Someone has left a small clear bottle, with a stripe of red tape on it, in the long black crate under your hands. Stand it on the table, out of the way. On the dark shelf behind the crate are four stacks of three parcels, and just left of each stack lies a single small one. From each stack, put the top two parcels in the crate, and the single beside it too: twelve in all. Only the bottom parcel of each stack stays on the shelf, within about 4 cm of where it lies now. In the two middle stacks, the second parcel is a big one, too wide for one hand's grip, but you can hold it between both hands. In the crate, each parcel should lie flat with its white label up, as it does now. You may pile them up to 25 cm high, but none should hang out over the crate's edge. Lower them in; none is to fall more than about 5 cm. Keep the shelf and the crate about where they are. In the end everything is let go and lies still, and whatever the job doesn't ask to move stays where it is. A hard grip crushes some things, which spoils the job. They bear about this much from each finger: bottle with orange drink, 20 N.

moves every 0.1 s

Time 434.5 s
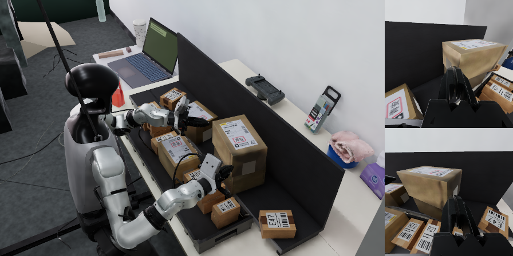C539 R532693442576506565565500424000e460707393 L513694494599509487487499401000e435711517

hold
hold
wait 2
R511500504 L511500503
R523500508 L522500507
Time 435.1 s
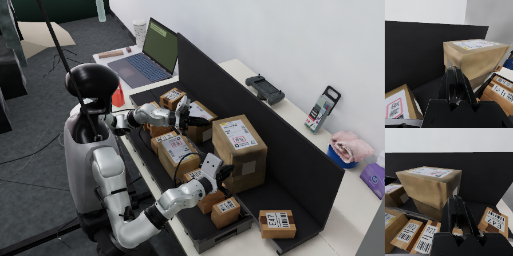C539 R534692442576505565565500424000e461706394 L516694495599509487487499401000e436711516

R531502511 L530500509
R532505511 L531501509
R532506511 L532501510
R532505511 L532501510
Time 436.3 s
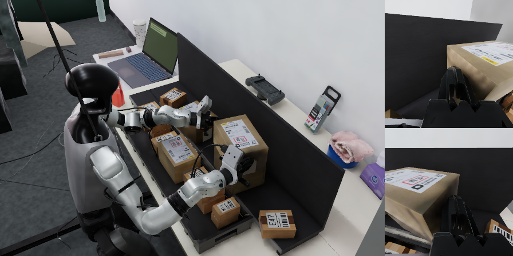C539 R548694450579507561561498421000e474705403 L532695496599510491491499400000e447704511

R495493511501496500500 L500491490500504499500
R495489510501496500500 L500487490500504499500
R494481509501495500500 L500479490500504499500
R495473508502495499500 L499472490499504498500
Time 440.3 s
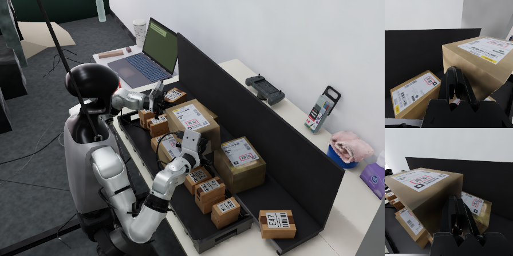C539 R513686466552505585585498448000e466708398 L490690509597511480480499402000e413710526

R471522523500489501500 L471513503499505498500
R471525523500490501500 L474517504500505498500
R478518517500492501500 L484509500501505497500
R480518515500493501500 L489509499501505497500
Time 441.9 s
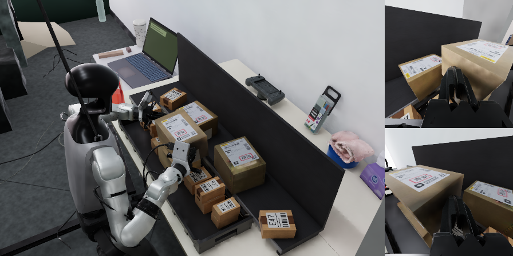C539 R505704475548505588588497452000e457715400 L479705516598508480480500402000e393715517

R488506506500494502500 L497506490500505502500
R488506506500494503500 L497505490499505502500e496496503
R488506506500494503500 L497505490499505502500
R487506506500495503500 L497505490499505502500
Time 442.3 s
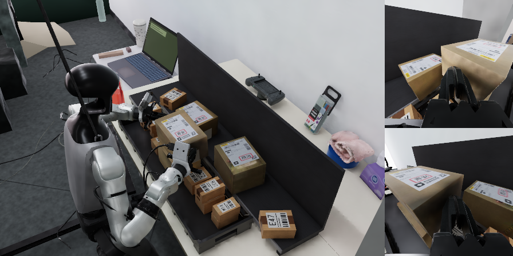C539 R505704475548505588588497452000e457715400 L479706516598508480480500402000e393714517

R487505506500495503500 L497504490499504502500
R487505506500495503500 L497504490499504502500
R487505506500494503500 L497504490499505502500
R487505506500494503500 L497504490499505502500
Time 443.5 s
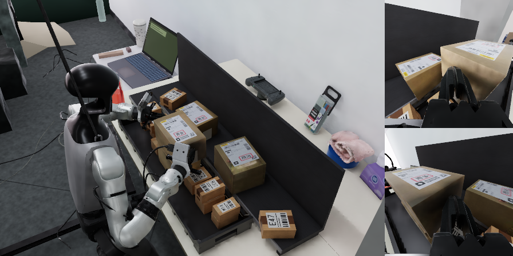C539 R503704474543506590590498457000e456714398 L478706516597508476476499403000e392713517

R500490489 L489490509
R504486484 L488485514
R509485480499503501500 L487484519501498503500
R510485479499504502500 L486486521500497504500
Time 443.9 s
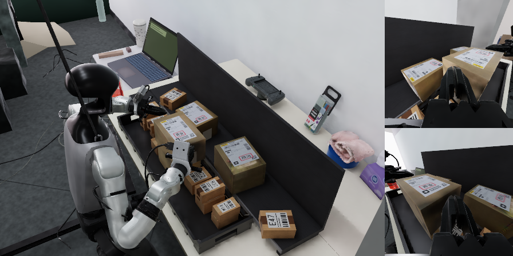C539 R503698470540504592592498460000e457711396 L475699518596506472472499404000e390710520

R508492485499504502500 L490493516500497503500
R507500491498503502500 L494500512500496503500
R506506494498503502500 L497505509500496503500
R506507495498504502500 L498507508500496504500
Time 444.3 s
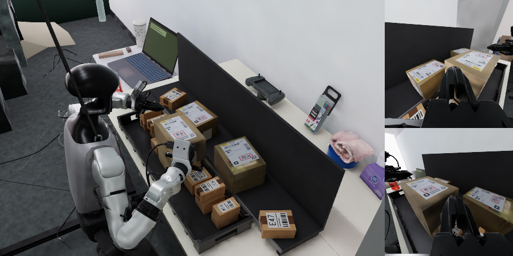C539 R503695468539504592592499461000e458709394 L473696520596506472472499404000e389709521

R507507495498504502500 L498507508500497504500
R507507495498504502500 L498507508501497504500
R506506496498503501500 L499505507500497503500
R504504497 L500503505
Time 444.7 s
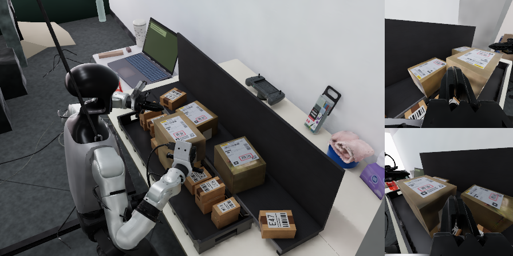C539 R504696467541505591591500459000e457709394 L473697521596508474474499403000e389708521

R502502499 L500502503
hold
hold
hold
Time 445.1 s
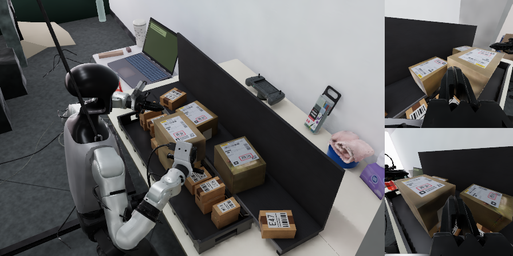C539 R505697467542506591591499458000e457708393 L473698522596509475475498403000e388707521

hold
R499490493500500500540 L493490504500500500540
R499480486500500500540 L487480507501500500540
R498472481501500501540 L483472508500500499540
R498469480502499501540 L483469508500501499540
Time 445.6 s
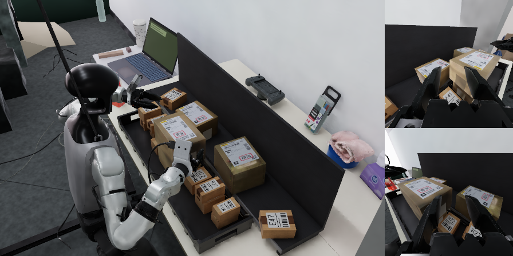C539 R505691462543507590590498457051e457705391 L468691524596510476476499403052e386704522

R498479487502499501538 L489479505500501499537
R499489494502500500523 L494489503500500499522
R501497498501500500508 L498497501499500499507
hold
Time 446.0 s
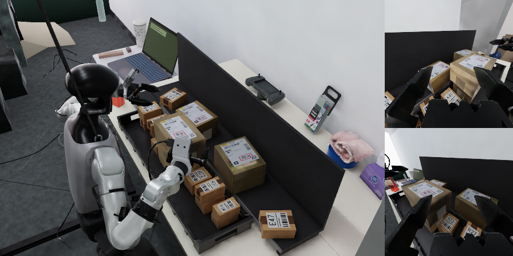C539 R504687460542506591591499458081e457703389 L466687525596509475475499403081e385702523

hold
R501499499
hold
hold
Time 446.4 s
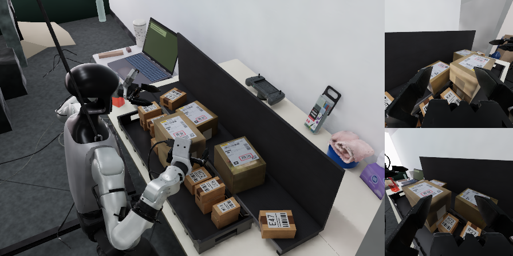C539 R505687460542506590591499458081e457703389 L466687525596509475475499403081e385702523

hold
hold
hold
hold
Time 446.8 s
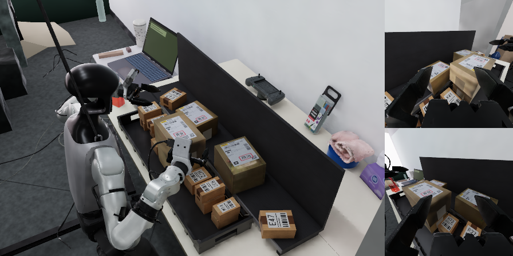C539 R505686460542506590591499458081e457703389 L466687525596509475475499403081e385702523

hold
hold
hold
hold
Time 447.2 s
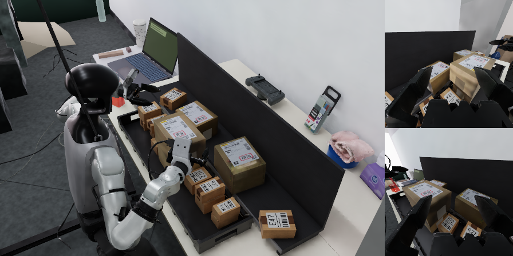C539 R505686460542506591591499458081e457703389 L466687525596509475475499403081e385702523

hold
hold
hold
hold
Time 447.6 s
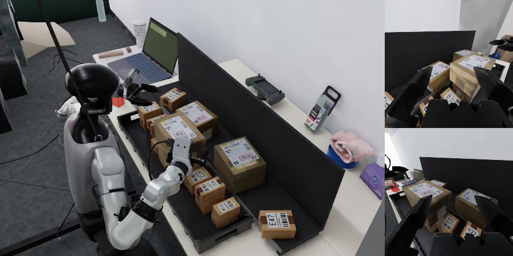C539 R505686460542506591591499458081e457703389 L466687525596509475475499403081e385702523

done
